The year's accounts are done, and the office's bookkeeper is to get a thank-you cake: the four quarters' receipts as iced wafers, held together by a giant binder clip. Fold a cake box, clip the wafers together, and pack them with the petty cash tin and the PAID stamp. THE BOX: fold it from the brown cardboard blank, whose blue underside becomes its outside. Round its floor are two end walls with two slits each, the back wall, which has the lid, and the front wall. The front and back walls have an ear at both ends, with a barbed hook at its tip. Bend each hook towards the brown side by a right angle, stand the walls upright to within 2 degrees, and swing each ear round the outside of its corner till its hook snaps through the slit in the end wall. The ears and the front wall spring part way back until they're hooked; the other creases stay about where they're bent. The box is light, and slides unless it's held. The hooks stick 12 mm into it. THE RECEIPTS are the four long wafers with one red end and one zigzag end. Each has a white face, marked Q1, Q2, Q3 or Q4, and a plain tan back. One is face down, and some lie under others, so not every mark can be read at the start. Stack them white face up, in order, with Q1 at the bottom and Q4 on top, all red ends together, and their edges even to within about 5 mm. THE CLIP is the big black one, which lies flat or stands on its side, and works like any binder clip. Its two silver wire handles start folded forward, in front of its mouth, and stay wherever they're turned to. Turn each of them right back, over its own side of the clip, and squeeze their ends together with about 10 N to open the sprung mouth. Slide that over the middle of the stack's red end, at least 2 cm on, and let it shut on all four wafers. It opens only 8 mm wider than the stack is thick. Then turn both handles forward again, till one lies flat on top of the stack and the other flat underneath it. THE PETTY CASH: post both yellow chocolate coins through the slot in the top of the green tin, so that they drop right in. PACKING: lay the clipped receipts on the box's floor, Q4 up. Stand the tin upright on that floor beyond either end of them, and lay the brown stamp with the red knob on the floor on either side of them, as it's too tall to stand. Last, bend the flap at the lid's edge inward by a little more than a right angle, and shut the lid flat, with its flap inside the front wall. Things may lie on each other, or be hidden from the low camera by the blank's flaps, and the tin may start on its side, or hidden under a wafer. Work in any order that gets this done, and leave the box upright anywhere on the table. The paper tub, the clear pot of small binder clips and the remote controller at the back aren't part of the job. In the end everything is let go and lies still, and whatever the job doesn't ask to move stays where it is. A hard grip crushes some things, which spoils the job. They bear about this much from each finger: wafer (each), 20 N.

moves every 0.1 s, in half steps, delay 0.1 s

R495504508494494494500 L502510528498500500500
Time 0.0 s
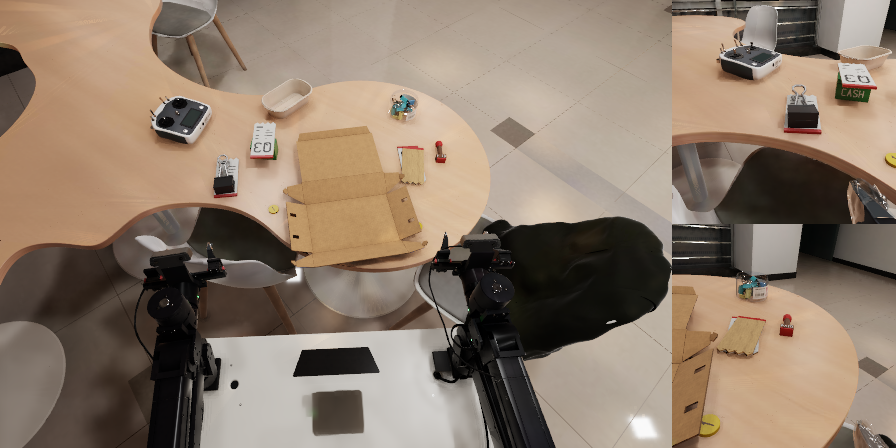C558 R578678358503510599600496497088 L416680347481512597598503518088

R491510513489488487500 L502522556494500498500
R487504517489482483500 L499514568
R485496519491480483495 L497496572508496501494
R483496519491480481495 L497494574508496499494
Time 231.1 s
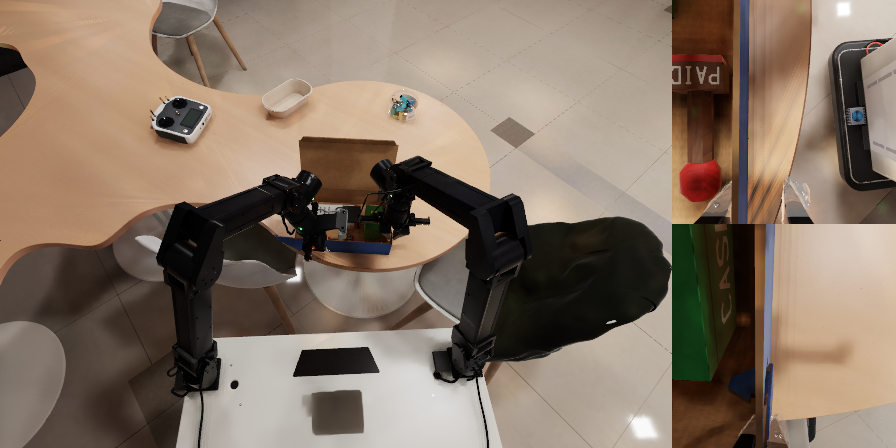C558 R538704367500600493600499494005 L495707362543590490491493401022

R498504504 L495494514506498502500
R500504504 L497494512
R500504504 L499470512
R500504504 L499444510
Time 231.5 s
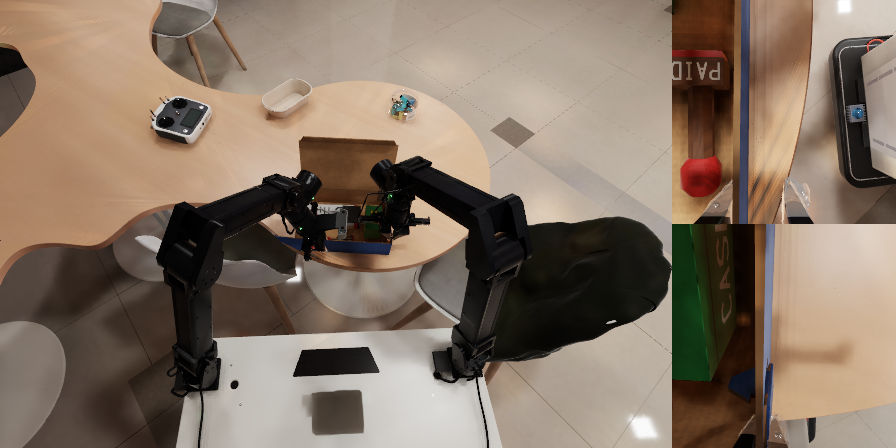C558 R538704367500600493600499494005 L494706363541591491492494401022

R500504504 L500430506
R500504504 L498432500
R500504504 L498460500
R500504504 L498484500
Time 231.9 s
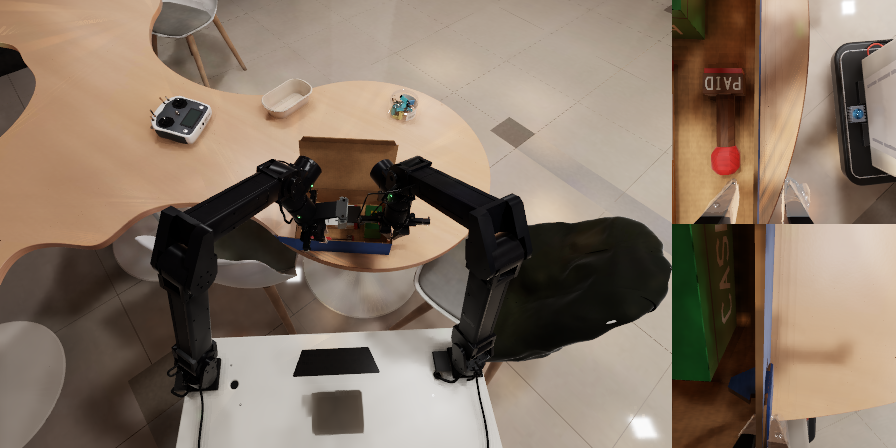C558 R538704367500600493600499494005 L494694364542591492492495400022

R500504504 L500498502480458503500
R500504504 L502498504462416505500
R500504504 L502498504449388506500
R500504504 L502502504445382506500
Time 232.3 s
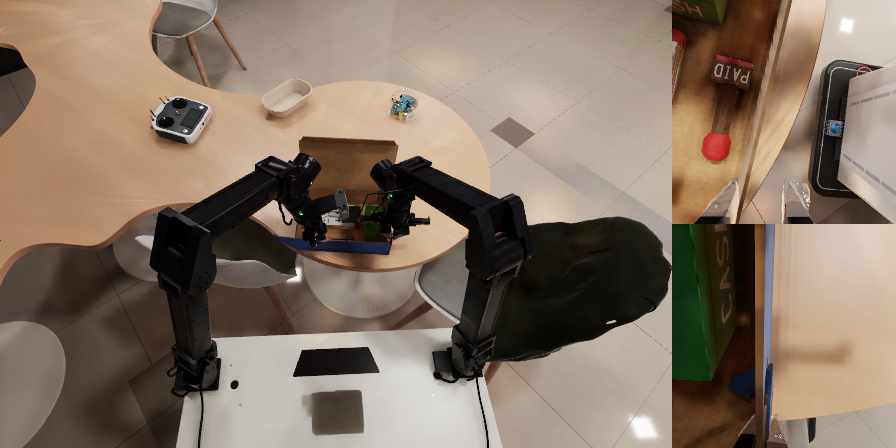C558 R538704367500600493600499494005 L494693363542590492532477408022

R500504504 L502502504443380506500
R500504504 L504502504443380506500
R500504504 L504502502443380506500
R500504504 L504502502443380506500
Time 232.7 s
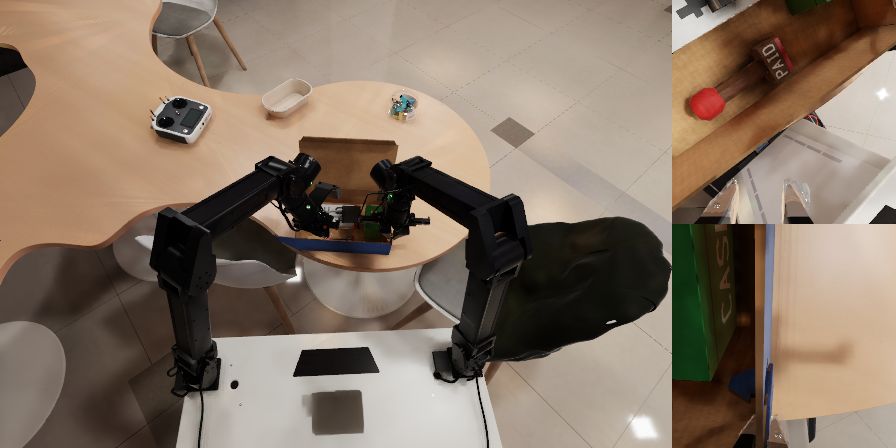C558 R538704367500600493600499494005 L494693363542590493583458464022

R500504504 L504502504443380506500
R500504504 L504502504445380506500
R500504504 L473506510463412513500
R500504504 L441508514478442521500
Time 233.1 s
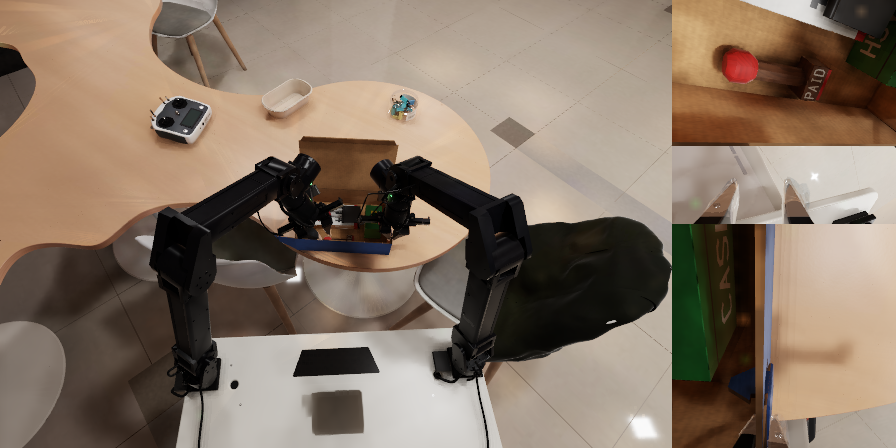C558 R538704367500600493600499494005 L494694363542591493585464539022

R500504504 L445506512491470517500
R500504504 L443504512495476520500
R500504504 L435504513494474522500
R500504504 L447502510495480518500
